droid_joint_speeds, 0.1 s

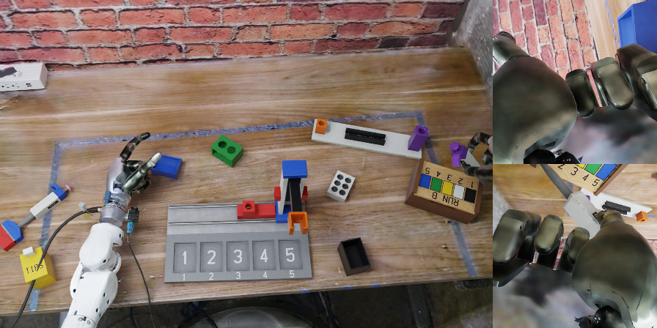R joints -93 -67 36 -103 0 -9 22, 528 -505 209, 35 39 -85, -86 50 -13, 22, tips 2 -145 244, 2 -175 246, 12 -136 156, 36 -137 149, 50 -146 133. L joints 49 29 21 -71 -40 -16 -5, 659 201 135, 44 -88 19, 83 31 -47, 96, tips -54 119 230, -55 231 225, -16 150 130, 6 152 125, 21 164 111. Camera 27 31 1134, 50 -4 -87, -8 -100 0

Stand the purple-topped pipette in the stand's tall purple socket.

[0.91, 0.07, -0.82, 0.39, 0.66, -0.06, -0.43, 0.92, 0.000, 0.000, 0.000, 0.000, 0.000, 0.000, 0.000, 0.000, 0.000, 0.000, 0.000, 0.000, 0.000, 0.000, 0.000, 0.00, 0.00, 0.00, 0.00, 0.00, 0.00, 0.00, 0.00, 0.000, 0.000, 0.000, 0.000, 0.000, 0.000, 0.000, 0.000, 0.000, 0.000, 0.000, 0.000, 0.000, 0.000, 0.000]
